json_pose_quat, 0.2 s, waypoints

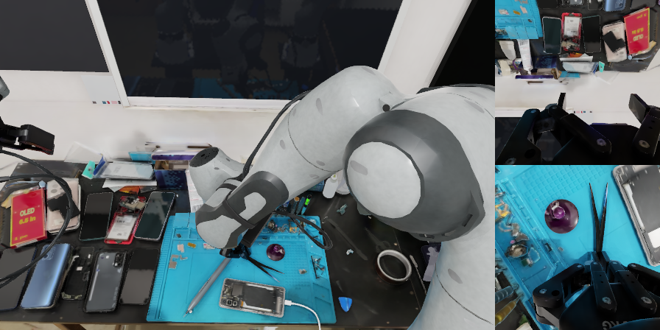R 347 -46 18, -16 -27 -95, -85 53 0, 9. L 357 358 400, 49 2 -87, 0 100 2, 88. Camera -51 -39 827, 66 -1 -75, 1 -100 2
{"right": {"position": [0.347, -0.046, 0.018], "rotation": [0.138, 0.480, -0.863, 0.079], "gripper": 0.009}, "left": {"position": [0.357, 0.358, 0.400], "rotation": [0.253, 0.005, 0.967, 0.011], "gripper": 0.088}}

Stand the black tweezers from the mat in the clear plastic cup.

{"right": {"position": [0.358, -0.067, 0.091], "rotation": [0.101, 0.422, -0.896, 0.095], "gripper": 0.000}}
